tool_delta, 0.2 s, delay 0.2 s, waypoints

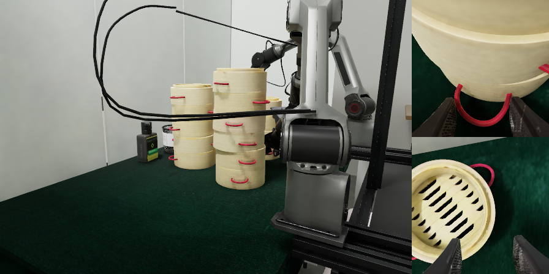R 144 163 1331, -37 88 30, 64 0 77, 41. L 200 257 921, -23 69 69, 95 2 30, 41. Camera 289, 0 22 98, 100 0 0

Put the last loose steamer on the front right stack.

R504505545500500499501 L500500500501500500459
